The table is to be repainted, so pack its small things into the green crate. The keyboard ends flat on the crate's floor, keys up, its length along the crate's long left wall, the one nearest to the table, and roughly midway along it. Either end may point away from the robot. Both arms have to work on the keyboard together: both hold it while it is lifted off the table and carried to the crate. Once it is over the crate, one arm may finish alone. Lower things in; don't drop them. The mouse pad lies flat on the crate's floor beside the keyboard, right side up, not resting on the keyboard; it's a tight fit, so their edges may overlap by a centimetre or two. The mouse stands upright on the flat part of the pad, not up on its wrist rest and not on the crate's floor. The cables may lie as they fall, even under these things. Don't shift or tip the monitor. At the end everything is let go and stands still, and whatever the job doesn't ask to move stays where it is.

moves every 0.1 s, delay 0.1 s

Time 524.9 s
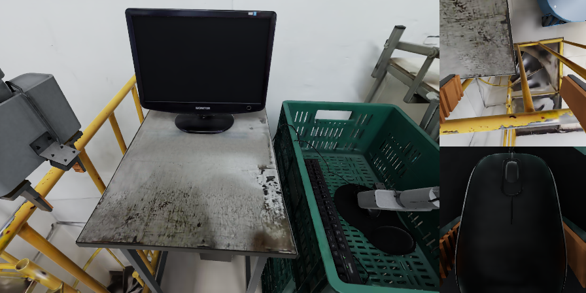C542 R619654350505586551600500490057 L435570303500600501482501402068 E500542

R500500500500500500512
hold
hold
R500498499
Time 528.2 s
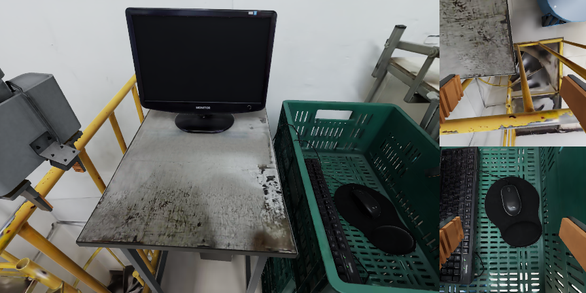C542 R616586323506585552600499490068 L435570303500600501482501402068 E500542

done
